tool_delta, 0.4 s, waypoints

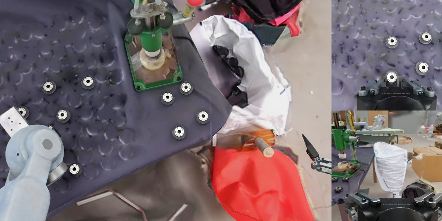R 335 1105 238, -43 29 85, 89 0 45, 103. L -281 1194 214, -18 95 23, 79 0 62, 21. Camera 1215, 0 97 23, 100 0 0

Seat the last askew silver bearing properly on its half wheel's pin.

L499499501500500500515
